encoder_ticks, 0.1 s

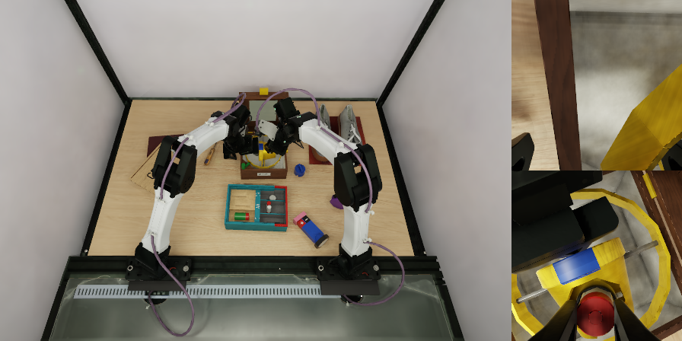R joints 25 116 92 -42 -13 -41, 421 -64 114, 28 38 -88, 92 -37 13, 25. L joints -28 134 109 -52 14 -32, 427 29 44, 9 -31 -95, 0 -95 31, 89. Camera -179 -1 961, 50 -1 -86, 0 -100 1
2334,3365,3097,1572,1900,1578,25,1731,3578,3294,1461,2205,1689,89

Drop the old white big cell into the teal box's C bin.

2339,3338,3174,1470,1901,1582,0,1731,3578,3294,1461,2206,1689,89
